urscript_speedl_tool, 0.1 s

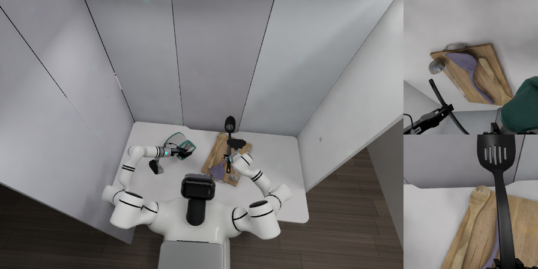R 183 1165 603, -6 85 52, 100 9 -3, 21. L -58 1103 595, 74 59 31, -58 34 74, 18. Camera 1324, 1 84 55, 100 -2 0

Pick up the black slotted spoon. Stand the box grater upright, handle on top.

speedl(in_tool([0.036, -0.032, -0.051, 0.25, 0.25, -0.36]), a=5) # right
rq_move(255) # right
speedl(in_tool([-0.076, 0.013, -0.022, 0.27, -0.12, -0.72]), a=5) # left
rq_move(255) # left
